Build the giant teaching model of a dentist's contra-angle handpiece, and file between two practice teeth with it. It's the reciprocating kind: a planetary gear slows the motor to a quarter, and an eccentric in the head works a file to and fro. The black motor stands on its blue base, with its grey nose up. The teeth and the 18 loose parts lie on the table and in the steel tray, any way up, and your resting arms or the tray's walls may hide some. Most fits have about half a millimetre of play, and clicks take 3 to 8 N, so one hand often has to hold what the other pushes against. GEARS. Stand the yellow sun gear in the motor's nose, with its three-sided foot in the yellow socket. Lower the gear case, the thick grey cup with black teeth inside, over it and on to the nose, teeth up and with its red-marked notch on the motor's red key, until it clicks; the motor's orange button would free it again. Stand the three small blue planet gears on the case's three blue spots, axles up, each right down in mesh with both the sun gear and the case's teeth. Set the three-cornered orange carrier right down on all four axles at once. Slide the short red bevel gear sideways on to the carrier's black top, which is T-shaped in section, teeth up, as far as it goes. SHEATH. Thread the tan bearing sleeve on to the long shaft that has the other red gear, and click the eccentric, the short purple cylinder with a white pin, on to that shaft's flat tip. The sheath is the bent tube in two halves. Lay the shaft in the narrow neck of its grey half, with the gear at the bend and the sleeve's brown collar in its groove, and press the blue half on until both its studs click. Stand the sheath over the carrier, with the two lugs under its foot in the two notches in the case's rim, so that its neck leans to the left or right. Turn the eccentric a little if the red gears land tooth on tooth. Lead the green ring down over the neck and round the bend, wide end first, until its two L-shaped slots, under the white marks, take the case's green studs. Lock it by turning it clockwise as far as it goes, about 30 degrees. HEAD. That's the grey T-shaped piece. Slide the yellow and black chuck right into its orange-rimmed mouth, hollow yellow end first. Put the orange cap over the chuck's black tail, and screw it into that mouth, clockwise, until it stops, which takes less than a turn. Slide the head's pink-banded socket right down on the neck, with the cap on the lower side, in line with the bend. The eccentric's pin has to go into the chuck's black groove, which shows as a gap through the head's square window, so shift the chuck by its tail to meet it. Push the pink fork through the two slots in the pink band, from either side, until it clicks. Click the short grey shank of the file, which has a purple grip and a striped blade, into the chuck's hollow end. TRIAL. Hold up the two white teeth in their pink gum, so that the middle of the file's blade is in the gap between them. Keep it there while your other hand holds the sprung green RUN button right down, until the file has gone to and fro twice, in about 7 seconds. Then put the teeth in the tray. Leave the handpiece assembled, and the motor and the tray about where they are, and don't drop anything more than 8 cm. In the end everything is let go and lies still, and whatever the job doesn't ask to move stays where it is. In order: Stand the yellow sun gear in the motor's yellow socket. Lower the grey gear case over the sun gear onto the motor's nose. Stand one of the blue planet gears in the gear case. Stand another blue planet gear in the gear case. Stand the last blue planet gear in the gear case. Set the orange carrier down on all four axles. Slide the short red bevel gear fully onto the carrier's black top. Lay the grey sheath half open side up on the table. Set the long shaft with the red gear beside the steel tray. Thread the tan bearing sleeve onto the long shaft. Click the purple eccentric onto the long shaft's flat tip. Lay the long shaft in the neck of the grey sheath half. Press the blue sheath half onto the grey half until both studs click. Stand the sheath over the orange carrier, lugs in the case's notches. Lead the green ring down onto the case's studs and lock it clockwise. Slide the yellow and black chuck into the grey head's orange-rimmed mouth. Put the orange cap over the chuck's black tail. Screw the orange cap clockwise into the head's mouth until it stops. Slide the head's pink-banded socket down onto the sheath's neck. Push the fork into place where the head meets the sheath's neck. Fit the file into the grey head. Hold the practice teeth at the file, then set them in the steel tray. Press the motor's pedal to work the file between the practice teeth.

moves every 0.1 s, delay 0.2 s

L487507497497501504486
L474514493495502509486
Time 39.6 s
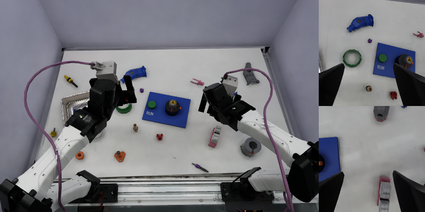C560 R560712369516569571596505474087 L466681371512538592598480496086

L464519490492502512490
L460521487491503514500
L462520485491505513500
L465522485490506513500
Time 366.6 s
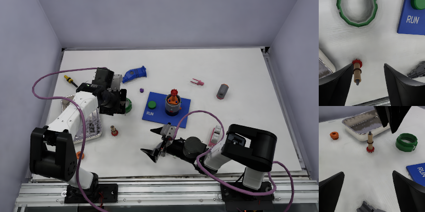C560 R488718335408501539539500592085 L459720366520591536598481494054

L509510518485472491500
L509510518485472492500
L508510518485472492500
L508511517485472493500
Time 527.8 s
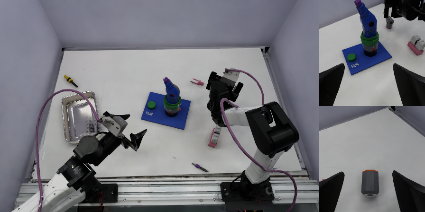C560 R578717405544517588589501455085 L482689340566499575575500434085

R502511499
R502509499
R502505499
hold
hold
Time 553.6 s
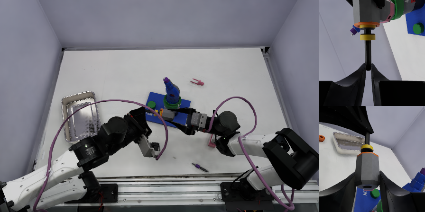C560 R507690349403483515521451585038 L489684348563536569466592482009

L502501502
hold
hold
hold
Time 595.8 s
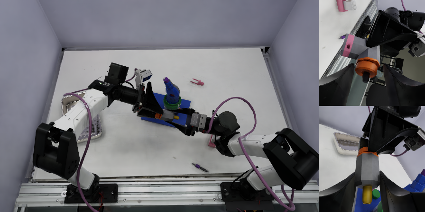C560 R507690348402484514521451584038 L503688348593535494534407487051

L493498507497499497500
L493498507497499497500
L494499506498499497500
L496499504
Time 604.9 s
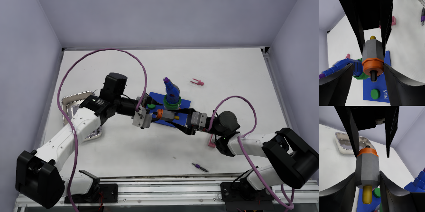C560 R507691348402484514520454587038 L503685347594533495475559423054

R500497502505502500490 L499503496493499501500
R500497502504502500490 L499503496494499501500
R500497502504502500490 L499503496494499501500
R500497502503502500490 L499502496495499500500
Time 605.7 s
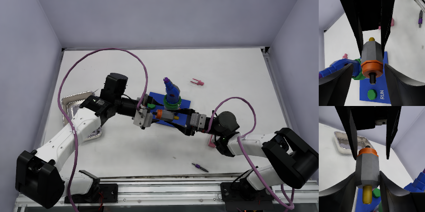C560 R507691348402484514520451585038 L503686346594533493475554420055

R502498501 L479489507504499500500
R502499501 L480486507505499499500
L482487506505499499500
L482490506505499499500
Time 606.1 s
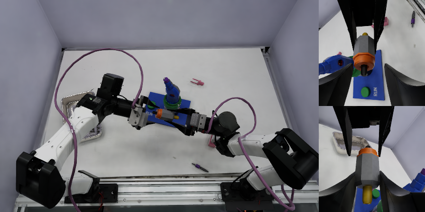C560 R507690348403483515522451584038 L499686345594533492475550417055

L483490506505499499500
L483489507505499499500
L485489507505499499500
L487491506504499499500
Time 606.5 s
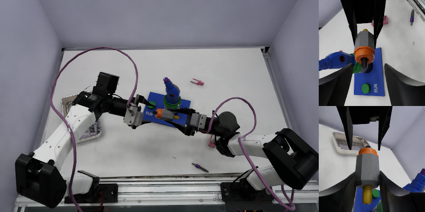C560 R507690348403483515522450584038 L496685345594533492475551417055

L490493506504499500500
L492494506504499500500
L493493507504499499500
L493493508504499499500
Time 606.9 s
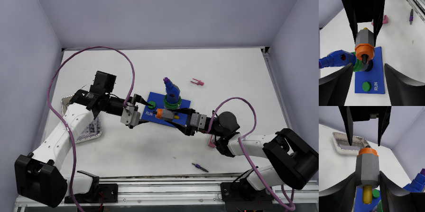C560 R507690348403483515522450584038 L494684345594533492475551418055

L493493508504498499500
L494494507504498499500
L496497503
L498497501
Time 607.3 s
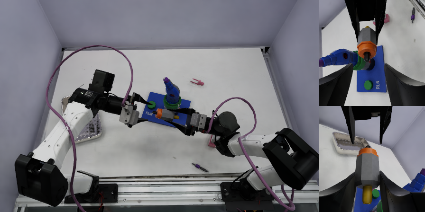C560 R507690348403483515522451584038 L493683346594533493475553419055

L499498500
L500498499
L500498499
L500498499
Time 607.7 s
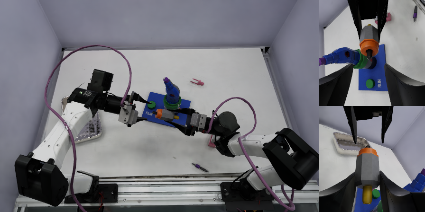C560 R507690348402483515521451584038 L493683347594533494476554419055

hold
hold
hold
hold
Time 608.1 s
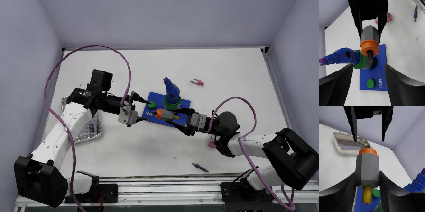C560 R507690348402484515521451585038 L493682347594533494476555420055

hold
R505486499498501498490 L500498502498496503531
R510472497496502497490 L500495503497492507531
R515459496495503496490 L499493505497488509522
R514455500493504495490 L499491508498485510500
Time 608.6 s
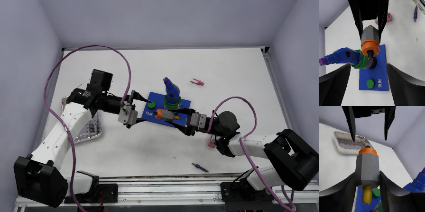C560 R508689348402485515521452585038 L492682347594533495477554419074

R512469506487505490490 L498491510498482510500
R509483511482506487490 L496492513497480509500
R507489517478507484490 L496492515497478507500
R507489521477508483490 L496490516498476505500
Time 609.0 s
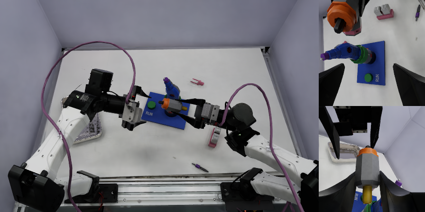C560 R513668347403483518525450583038 L492679347592539503482550415086

R506492522479508484490 L496490516499478504500
R503495527478509483490 L496490517498476501500
R499502533475509481490 L495490518498474499500
R498510528479507483490 L497493517498478498500
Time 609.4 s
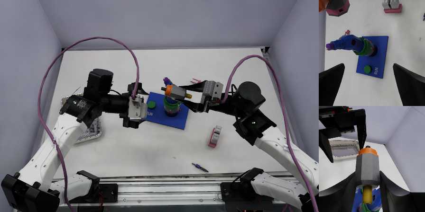C560 R515655352403496525525460588038 L492676348589543518495547412086

R498511531479507483490 L496494516498477496500
R496513532478507482490 L496496517497475494500
R490509540478506480490 L496497518496473491500
R487512544478506479490 L496492518497472488500
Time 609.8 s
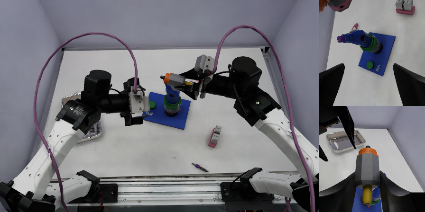C560 R514652360406514531527474593038 L491671350585540533512545411086

R493522528482504483490 L496493518499477490500
R492530523483502483490 L496492518499478488500
R490532519483501483490 L496491519499477486500
R483526524486500485490 L496491518498476483500
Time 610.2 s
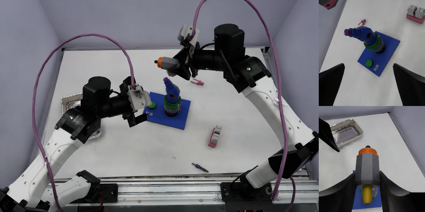C560 R509650373411533532529486595038 L491670351581535547533539414086

R480532525487499486490 L496487518498476480500
R483541517487498486490 L496485518499477479500
R483538510489497488490 L496485518499478479500
R486530503492497490490 L496487516500482482500
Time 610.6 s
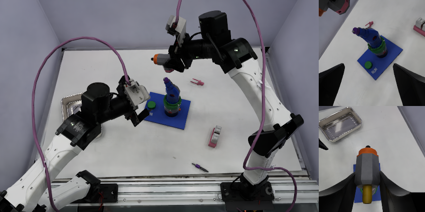C560 R505654382416546530531494595038 L490668353576526559552530420086

R487525499494496492490 L496489515500484485500
R487520498496496494490 L496490513501486487500
R488520499497496495490 L497492511501488489500
R487520499497496495490 L497494510502490490500
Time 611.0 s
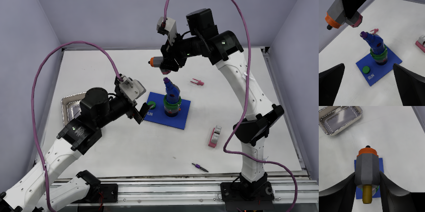C560 R502661386420554526531500595038 L490665355571516568565520427086

R487520500498496496490 L496495510502490492500
R488516500499496497490 L497495510502492493500
R490514498499496497490 L497494509501491491500
R491513498500496497490 L497494509501490489500
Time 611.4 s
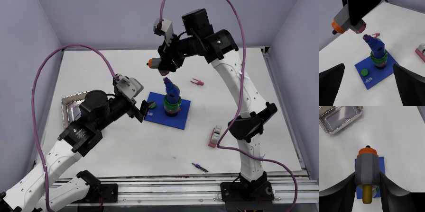C560 R500664386421557524530502595038 L490664355568512572571514431086

R491512498500496497490 L496495509501489488500
R491511498500496497490 L496494509501489488500
R491511498500496498490 L496493510501490488500
R492510498500497498490 L496492509501490489500
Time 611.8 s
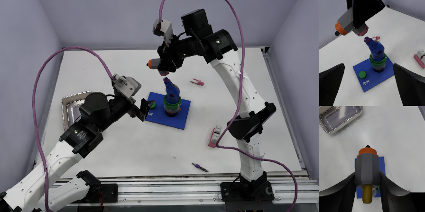C560 R500664386422558523530502595038 L490664356566508575574508434086

R496508498 L496494508502492492500
R499503500 L496496507502493494500
L496497507502494496500
L497499507502494497500
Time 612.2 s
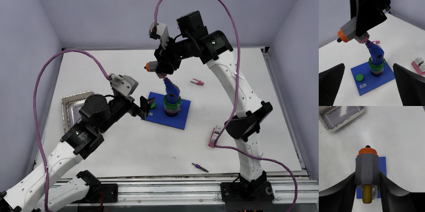C560 R498667385422559521527501596038 L489662357563503577577502437086

L497500507502494498500
R500498501 L497500506501495498500
R500497501 L498500504501497499500
R500496501 L499500503
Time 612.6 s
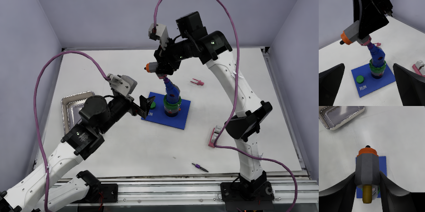C560 R498668385423560520527502596038 L489662357561501579579501439086

R500497501 L500501502
R501497500 L500502501
R501497500 L501503500
R501497499 L500502500
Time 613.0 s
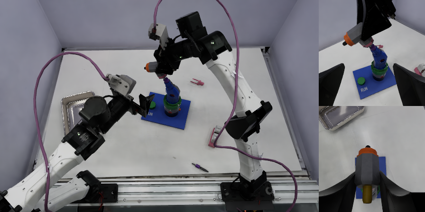C560 R498668386422560521527501596038 L488661358559499581581501441086

R501495499 L500502500
R501495499
R501495499
R501495499
R501495499
R501496499
R501496499
R501498499
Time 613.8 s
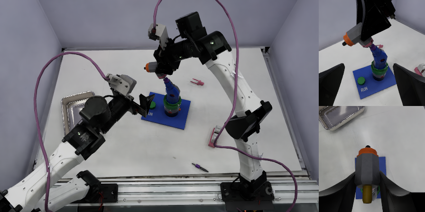C560 R498668386422560521527501596038 L488661358559499581581501441086

R501498499
R501498499
R501498499
R501498499
R501498499
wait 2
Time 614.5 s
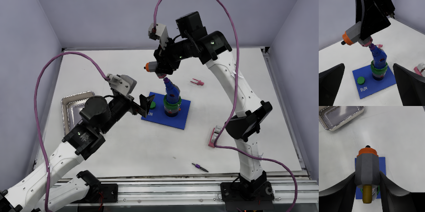C560 R498668386422559521527501596038 L489661358560500580580501440086

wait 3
R502504501
R504506501
R505508501
R503508502
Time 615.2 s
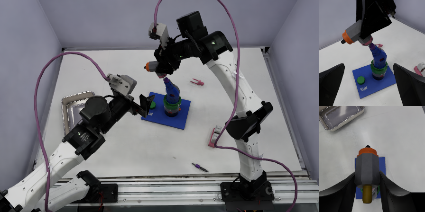C560 R498667385422559521527501596038 L489662358560500580580501440086

R501507503
R501508505
R501509505
R501509505
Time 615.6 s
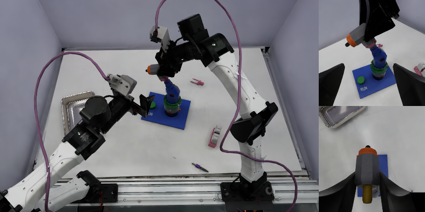C560 R499669384423560520527502596038 L489662358560500580580501440086

R501509505
R501508504
R501508504
R501508504
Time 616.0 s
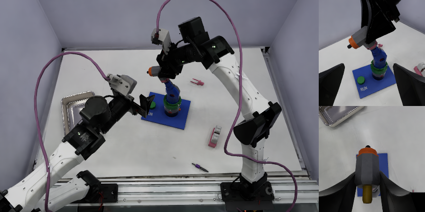C560 R500671384423561521527502596038 L489662358560500580580501440086

R501508504
R501509504
R502511503
R502512503
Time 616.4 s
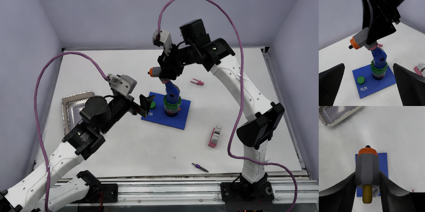C560 R501673384423560522528501596038 L489662358560500580580501440086

R502513503
R502513503
R501513503
R501512503
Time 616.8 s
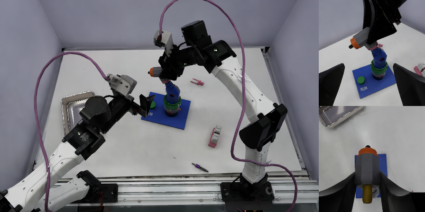C560 R501672384422558522528500596038 L489662358560500580580501440086

R502513502
R501512502
R501512502
R500508501
R498505500
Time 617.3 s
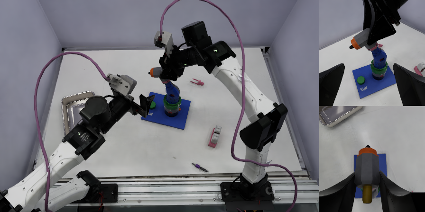C560 R502674384422558522528500596038 L489662358560500580580501440086

R497505499
R497505499
R498505499
R498505500
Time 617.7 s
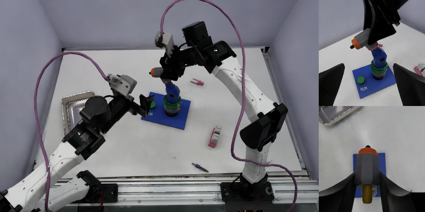C560 R502674385422559522527500596038 L489662358560500580580501440086

R499505500
R499504501
R499504501
R499503501
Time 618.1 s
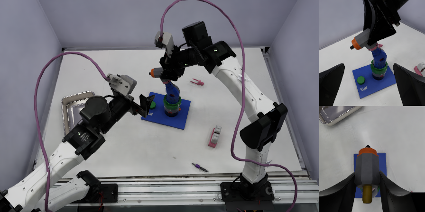C560 R502674384422559521527500596038 L489662358560500580580501440086

hold
hold
R501498500
R501498500
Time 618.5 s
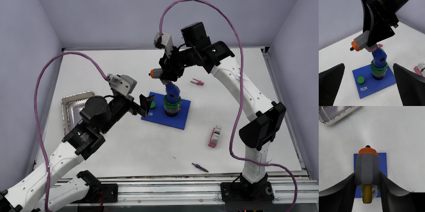C560 R502676385422559521527501596038 L489662358560500580580501440086

R501498499
R500498499
R500498499
R501498500
R501498500
R501498500
R500498499
R500498499
R500498499
R501498500
R501498500
R501498500
R501498499501501501490
R501498499
R501498499
R501497500
R501497501
R501497501
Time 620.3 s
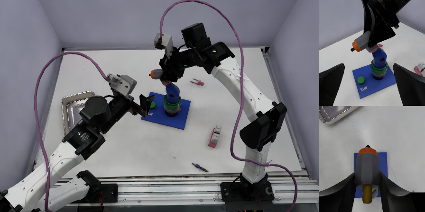C560 R502676384422559521526501596038 L489662358560500580580501440086

R500497501
R500497501
R500497501
R500497501
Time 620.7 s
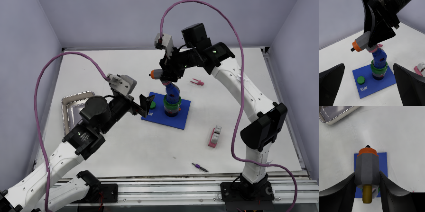C560 R502676384422559521527501596038 L489662358560500580580501440086

R500498501
R500498501
R501498502
hold
R501501500
R501502500
R501504499
R502505499
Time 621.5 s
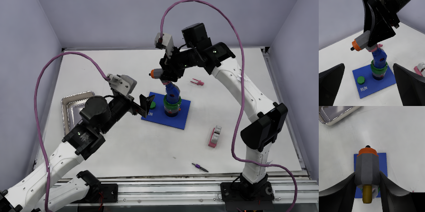C560 R502676384422559522527501596038 L489662358560500580580501440086

R501505500
R500504501
R500504500
R500504500
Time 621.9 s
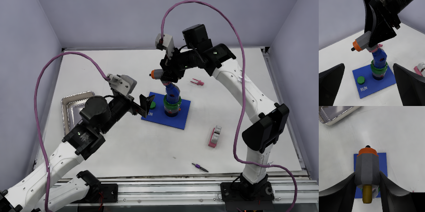C560 R503676384422558522527500596038 L489662358560500580580501440086

R501503500
R501503500
R500503500
R500503500
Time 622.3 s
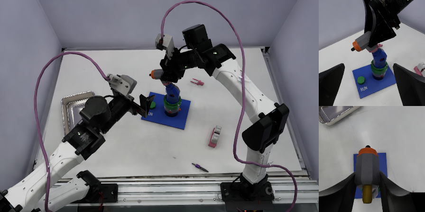C560 R503676384422558522527500596038 L489662358560500580580501440086

R500502500
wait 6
R501503499
R502505499
R502507499
R502505499
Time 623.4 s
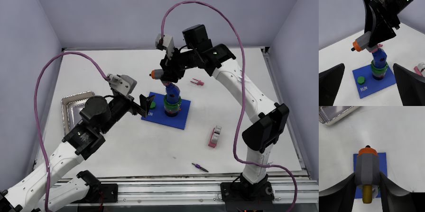C560 R503677384422558522528501596038 L489662358560500580580501440086

hold
R500498499
R499498499
hold
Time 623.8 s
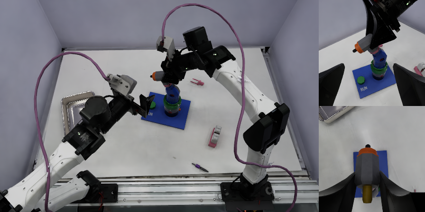C560 R504679384422559522528501596038 L489662358560500580580501440086

R499498499
hold
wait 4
L500502503493499496460
L499504506486498492460
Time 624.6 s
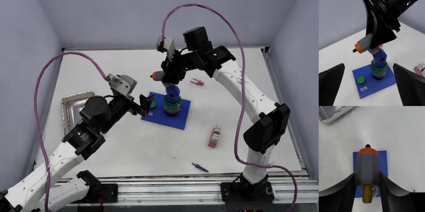C560 R504679384422559522528501596038 L489662358560500580580501440086

L499506509480497488460
L500504508477497485484
L502503506476498483489
L503504505476498482500
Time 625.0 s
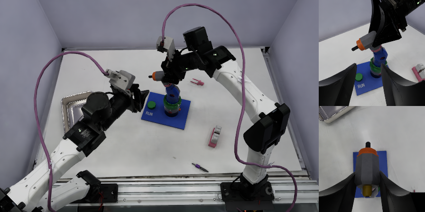C560 R504679384422559522528501596038 L487664361556506582582490444038

L504505504475497481500
L504506504475497481500
L504504503475496481500
L503503504475496481500
